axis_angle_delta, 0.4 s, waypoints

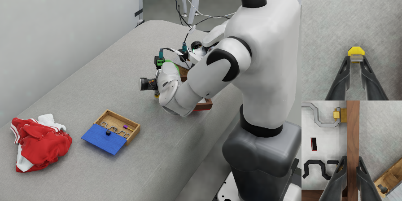R 233 -151 31, 40 24 -89, 67 -73 10, 9. L 284 -23 31, 41 -32 -85, -72 -69 -9, 10. Camera -232 934 895, 38 -67 -64, -87 -50 1

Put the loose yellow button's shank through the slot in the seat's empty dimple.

right position: 0.1 0.1 0.1; rotation: 0.60 -0.79 0.10 0.2; gripper: 0.0
left position: 0.1 -0.2 -0.7; rotation: -0.52 -0.40 -0.75 0.1; gripper: 0.0
